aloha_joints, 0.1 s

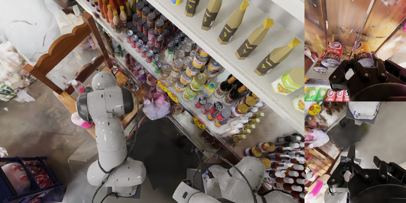R joints 60 -72 31 -158 32 92 -32, -69 -22 456, -2 9 -100, -98 -21 0, 72. L joints 6 40 12 -120 -100 159 125, 545 474 71, 44 -12 -89, 28 96 1, 56. Camera 72 133 1335, 30 2 -95, 8 -100 0
[0.103, 0.694, 0.216, -2.099, -1.745, 2.773, 2.181, 0.63, 1.044, -1.264, 0.541, -2.753, 0.556, 1.614, -0.558, 0.81]

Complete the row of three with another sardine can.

[0.082, 0.527, 0.236, -2.205, -1.552, 2.789, 1.996, 0.18, 1.044, -1.264, 0.541, -2.753, 0.556, 1.614, -0.558, 0.80]
